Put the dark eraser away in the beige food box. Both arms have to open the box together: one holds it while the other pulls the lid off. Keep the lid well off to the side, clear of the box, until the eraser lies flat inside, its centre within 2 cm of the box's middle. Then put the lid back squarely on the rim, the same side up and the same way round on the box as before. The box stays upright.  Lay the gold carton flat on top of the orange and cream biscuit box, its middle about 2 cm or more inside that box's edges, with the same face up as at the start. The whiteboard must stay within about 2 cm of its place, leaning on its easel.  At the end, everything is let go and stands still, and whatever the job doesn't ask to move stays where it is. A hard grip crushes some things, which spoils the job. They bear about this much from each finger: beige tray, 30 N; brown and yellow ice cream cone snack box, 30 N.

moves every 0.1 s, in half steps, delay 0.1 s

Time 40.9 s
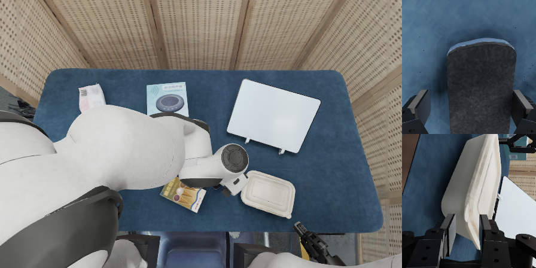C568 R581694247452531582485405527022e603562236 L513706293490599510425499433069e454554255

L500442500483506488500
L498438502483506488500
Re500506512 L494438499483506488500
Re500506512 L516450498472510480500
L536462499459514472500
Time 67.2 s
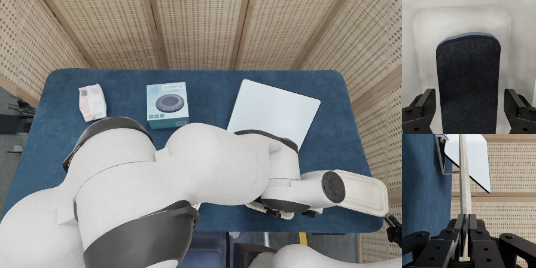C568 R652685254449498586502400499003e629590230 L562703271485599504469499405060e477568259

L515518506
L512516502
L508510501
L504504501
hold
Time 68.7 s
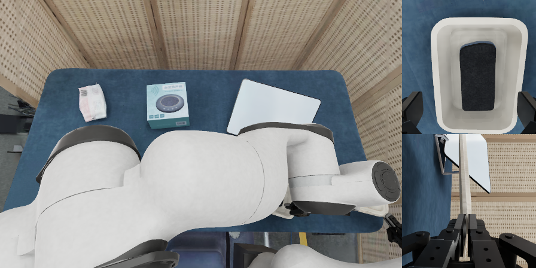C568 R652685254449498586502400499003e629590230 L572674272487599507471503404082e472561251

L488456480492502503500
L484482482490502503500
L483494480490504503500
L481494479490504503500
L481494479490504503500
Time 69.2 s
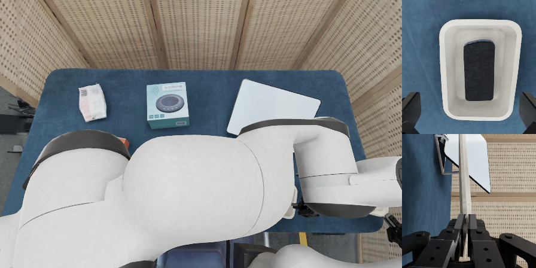C568 R652685254449498586502400499003e629590230 L573667272487599508472504404085e471558249

L481494479490502503500
L482494483492502503500
L485492490
L489492494
L492494497
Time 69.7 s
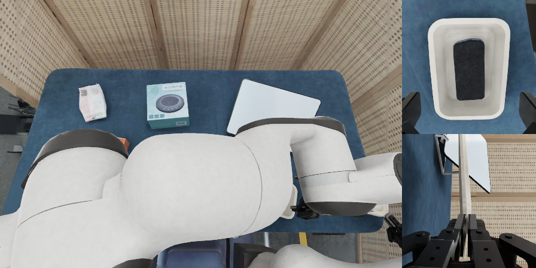C568 R652685254449498586502400499003e629590230 L572667270486599503470499405085e470558249

L494494499
L496498499
hold
hold
hold
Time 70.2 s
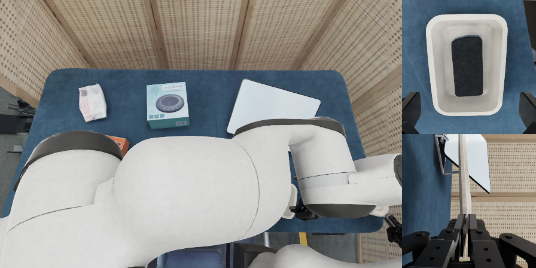C568 R652685254449498586502400499003e628590230 L570666270485599504470499405085e469557248

L504502503
L504502503
L504502503
L504502501
L504502501
L504502501
R482500500 L504502501
R462500499 L504502501
R418502497500502500497 L504502501
R377502498 L504502501
R349498498 L504502501
R335494500498506498497 L504502501
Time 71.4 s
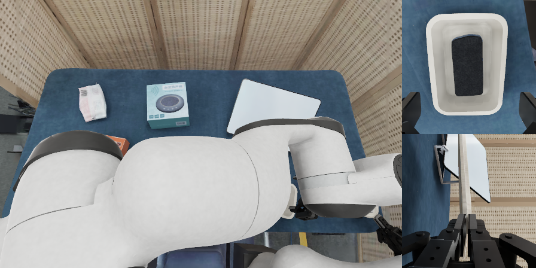C568 R639687253448496586503400497003e627588232 L570666270485599504470499405085e469557248

R330490502497506496497 L504502501
R330488502497506496497e452422498 L504502501
R332486502497506496497e455426492
R334486502497506496497
R334488502497504496497
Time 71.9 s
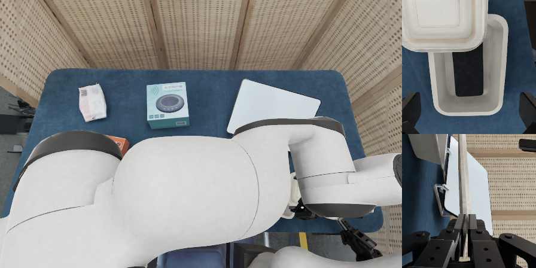C568 R609687252451496587503400497003e622582235 L571666270486599504470499405085e469557248

R332490504
R354502505
R376512508
R412516507
R442518508
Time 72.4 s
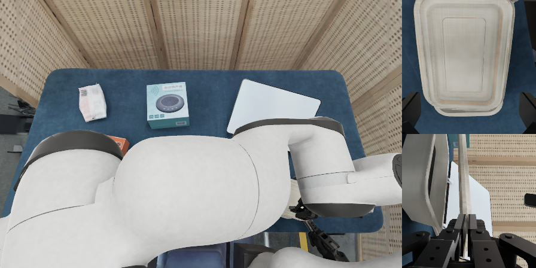C568 R585688251453497588502400498003e620579237 L571666270486599504470499405085e469557248

R467516508
R481516506
R487514506
R487514504
R489512505
R489512505
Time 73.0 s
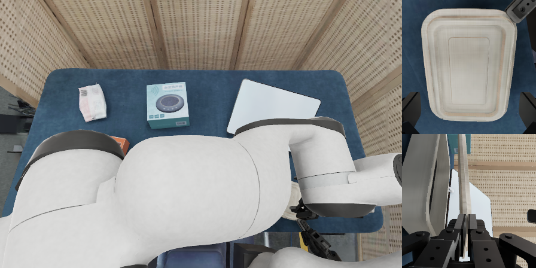C568 R582689252452498587501400498003e620580237 L571666270486599504470499405085e470557248

R489510507
R493508505
R497506504
R504504503
R506502503
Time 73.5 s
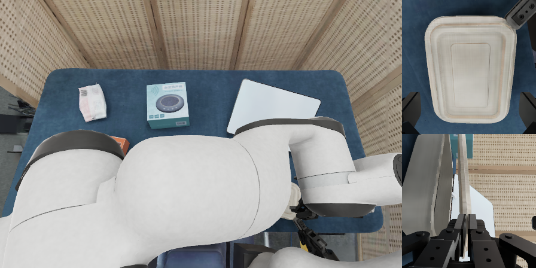C568 R580690252450498587501400498003e620581238 L571666270486599504470499405085e470557248

R506500501
R504500501
hold
hold
hold
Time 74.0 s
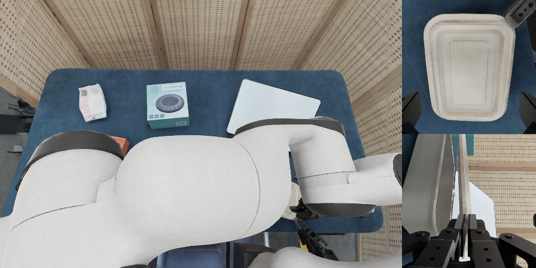C568 R580690252452498588501400499003e620581237 L571666270486599504470499405085e470557248

hold
hold
R500500502
R499500504501498496497
R499502504
R499502504499498494497
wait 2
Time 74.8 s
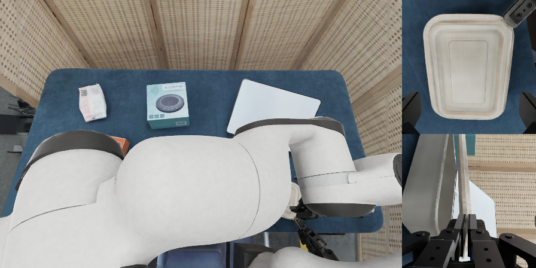C568 R580691252452499587500400499003e620581237 L571666270486599504470499405085e470557248

R499496504
R499494504
R499494504
R499494504
R497494504
R498496502
hold
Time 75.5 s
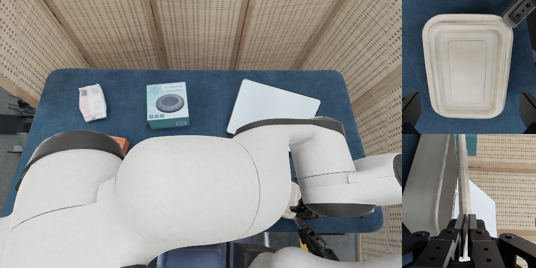C568 R580691253451500587498400498003e620580237 L571666270485599504470499405085e470557248

hold
R503502496
R504502497
R504502497
hold
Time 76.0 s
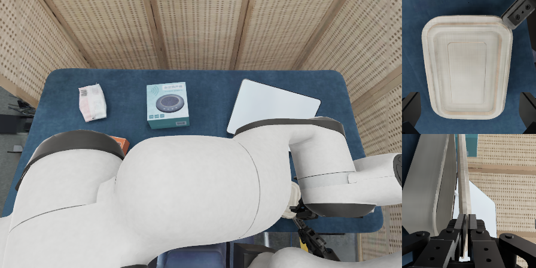C568 R580690253451500587498400499003e619579237 L571666270485599504470499405085e470557248

hold
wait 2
L492506503502500500494
R500500498 L485512506502500500494
R500504498499498496497 L470528512502500500482
R500508498497498492497 L453542518502500500488
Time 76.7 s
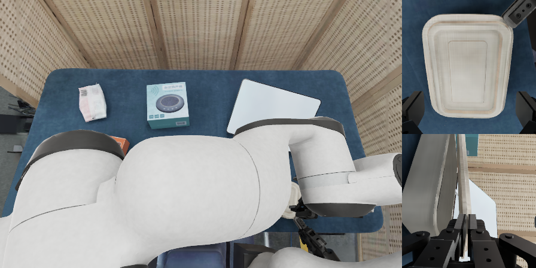C568 R580690253451500587497400499003e619579237 L571667270485599503471499404079e469557248

R500512498494500487497 L446558523502500498477
R500516500492500485497 L444568525503500496488
R498518500486500484497 L453578522503502496489
R496516499484500486497 L463584517
R496514501480500487497 L478584511503504496500
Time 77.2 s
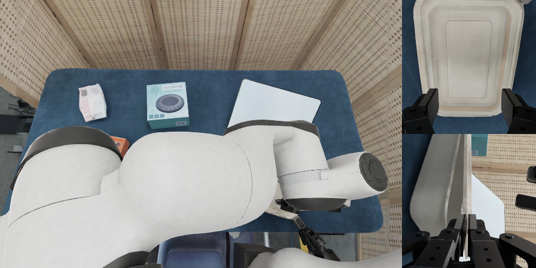C568 R581693252451507587493400504003e617577239 L563678273484599503472498404055e469558250

R496512501479500489497 L491586505
R498512502477500491497 L497578504
R500512502479500491497 L502570502
R502510500481500491497 L504552503
R502508500483500492497 L504536503
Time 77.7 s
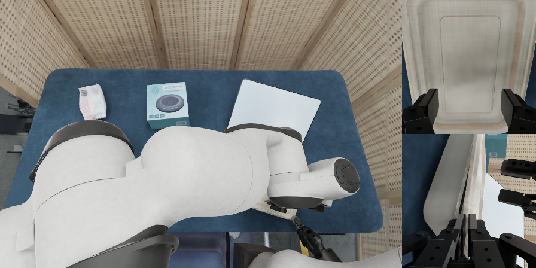C568 R580695253451519585489402516004e611571240 L561691273484599502472497404055e472562254

R502508500485500492497 L503530504504502497500
R502508500487502494497 L503528506504502497500
R500510500489502494497 L503532506504502497500
R500510498490500497497 L503536504
R500510498492500497497 L503538504
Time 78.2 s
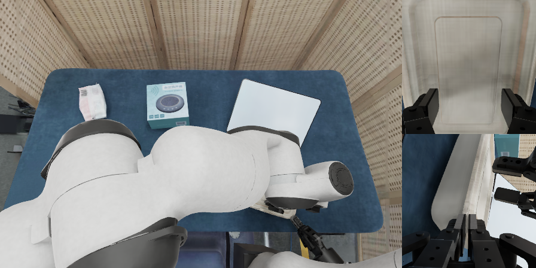C568 R580696253452525584487403522004e607567240 L561695273484599503472498404055e474564255

R502508498494500497497 L505540505
R502508498 L505532505
R500506498e491496507 L505522505
R500504498 L505508505
L505492505
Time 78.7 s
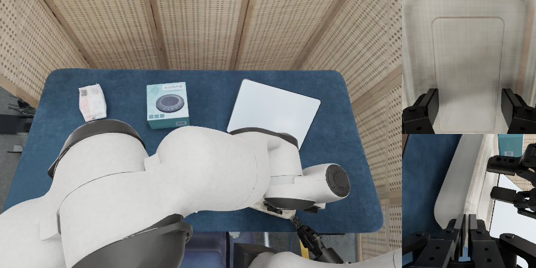C568 R580697253453527584487404523004e607567240 L561697273484599503472498404055e475565256

L509460505
L514428504
L529384496501504496517
L540350485500504498517
L543344481500504498526
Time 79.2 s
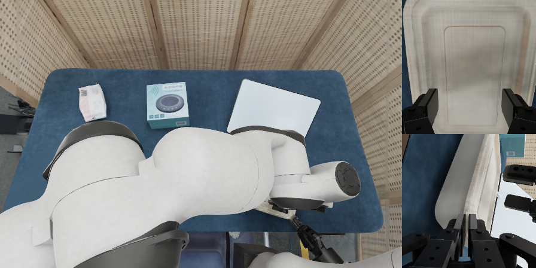C568 R580697252453528584486404524004e606567241 L564689273485599504472500404062e474563254

L541356483498504498513
L528396486498504498512
L518434488
L505470491494504499500
L499490492494504501500
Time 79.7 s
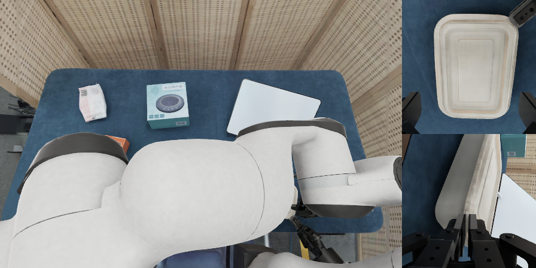C568 R580697252453528584486404524004e606567240 L572667272486599507472502404085e471558247

L495498493494504501500
L495500493494504501500
L497498494494504499500
L499498494494504499500
L499498496
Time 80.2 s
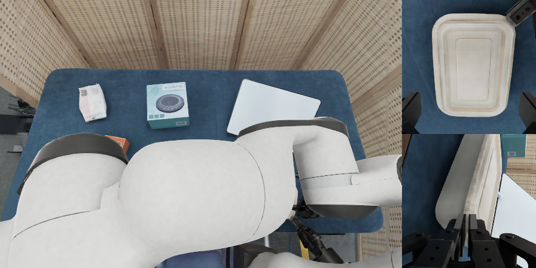C568 R580697252453528584486404524004e606567240 L572666271485599506472501404085e471558247

hold
hold
L497498504
L497498504
hold
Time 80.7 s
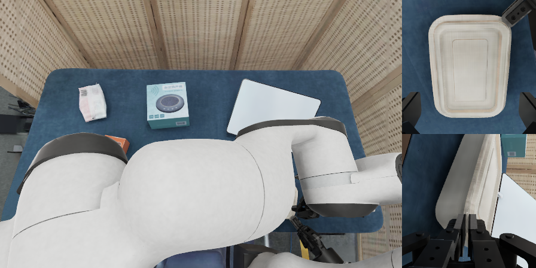C568 R580697252453528584486404524004e606567240 L572666271485599504470499404085e470558247

hold
hold
hold
hold
hold
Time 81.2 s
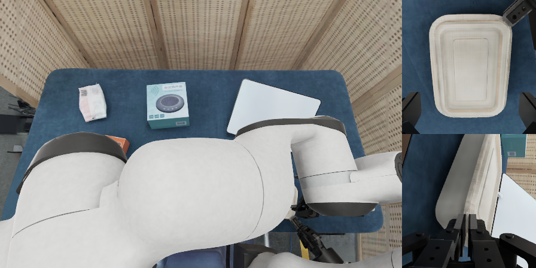C568 R580697252453528584486404524004e606567240 L572666271485599504470499404085e470557247

hold
hold
R500500500500500500518 L482502502498500498500
R500500500500500500518 L465504503
R503498494500500500518 L422510512495498495488
R505494491502500500506 L385514517493498493488
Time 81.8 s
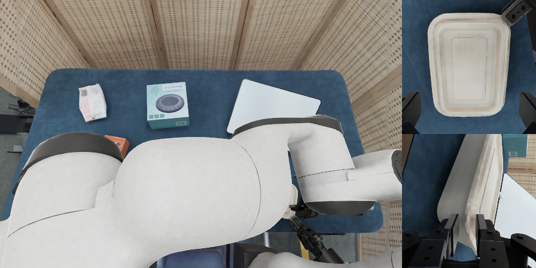C568 R580698252453529583486404525019e606567240 L570666271486599502471498404084e468556247

R508490485 L352518523491498493480
R511488479 L331518526491498491491
R509486477 L323516525493498491483
R505484476504494503500 L323514523495498491491
R503462480504488503500 L326514519497498492483
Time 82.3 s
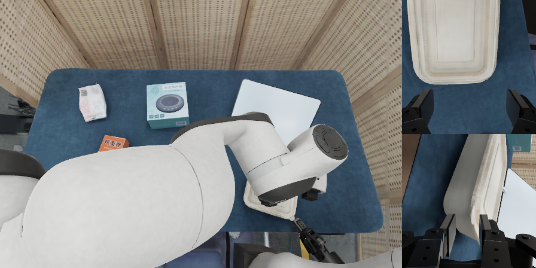C568 R583698249456531584485405527022e605565239 L543670275492599490472488405056e455548236

R502444484504484501500 L330514520497498492491
R501420492504478499500 L354510519497498492486
R501404504504474497500 L377508518499498494495
R494396515503472494500 L395506516499498494490
R487394524503470494500 L405506516497498494495
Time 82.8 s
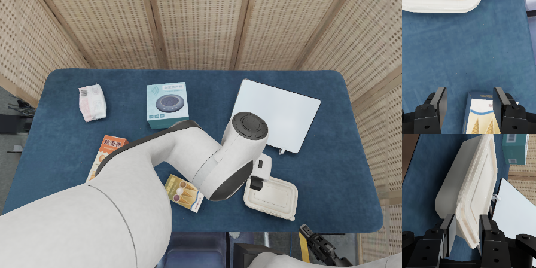C568 R585689245447533578481406527022e595557229 L517672279496599484473484405041e446544222

R475402551503464490500e325412223 L397508517495498491487
R470410575506458487500 L383510519493498491492
R461428612507448481500 L364512522493498491483
R452444631505438478500 L350512522491498491491
R442466634497428475500 L344512520489498490482
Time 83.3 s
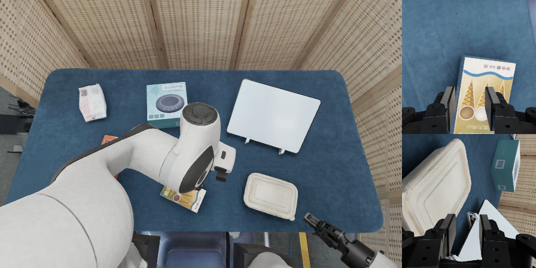C568 R582674259433536565469407520022e574544201 L496675283501598479473480406019e441543217

R437486627491422475500 L342510517487498490491
R436500615487424474500 L351514515487498490482
R440506601487424474500 L361518514487498492491
R435516576487428474500 L394532510491498495491
R430522559489432476500 L423544506494502499500
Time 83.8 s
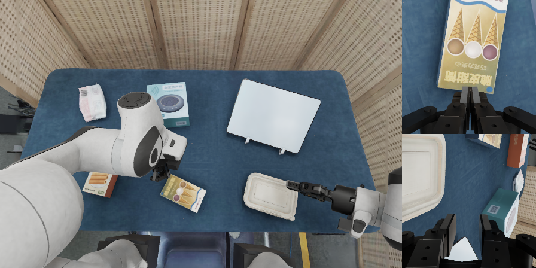C568 R567670280417549528450414503022e572544205 L469678287509595471475475407002e437543216

R415530533489436476494 L455546502496504503500
R403534513489438478494 L475550503497506506500
R389540485489438478491 L485540506497506506499
R380542464489438476500 L489530507499506506499
R372546445491438477492 L489520509499506504499
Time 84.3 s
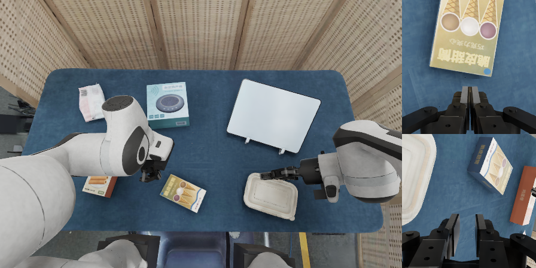C568 R549673284419558498442419488014e568543216 L465683286510595470475473407001e437542219

R366550428491438475495 L491514509499506504499
R365550420491438475492 L491512509499506504499
R365548422493438475500 L491512509499506504499
R380542434495444477494 L491512509
R392540445494452481500 L495510507
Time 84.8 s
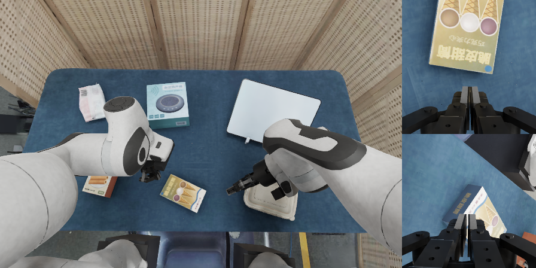C568 R522680272433567467440426470004e562543219 L464684286509595470474473407001e437543221

R422534463496466485500 L499506506
R446528479497476490500 L503502504
R474520499497486494500 L506498503
R489514509498492498500 L504496501
R496510514 L502496498
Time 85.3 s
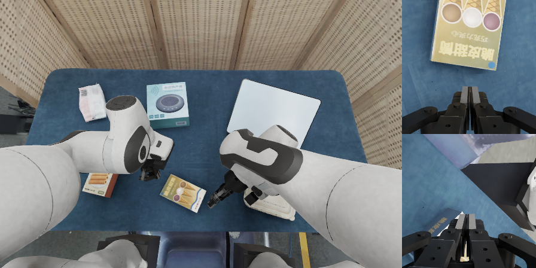C568 R509684264446571455442430459002e556543222 L463686287508595469473472408001e437543224

R498508512 L498496498
R496508512 L498498498
R497506510 L498498498
R497506510 L499498496
R497506506 L499498496
